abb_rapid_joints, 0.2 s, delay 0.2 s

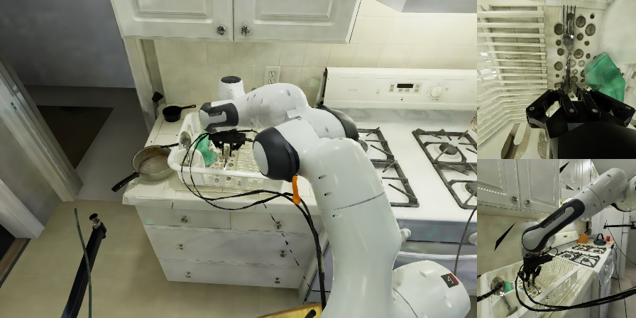R joints 12 53 -1 -73 4 129 27, 743 159 33, 3 6 -100, 30 95 6, 28. Camera -88 273 837, 69 -14 -71, -19 -98 0
MoveAbsJ [11.9,53.2,-1.1,-72.7,3.8,128.8,27.2], vmax, fine, tool0;
g_MoveTo 28.3;

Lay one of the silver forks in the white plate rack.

MoveAbsJ [11.9,53.3,-1.0,-72.2,4.7,127.9,27.4], vmax, fine, tool0;
g_MoveTo 28.1;
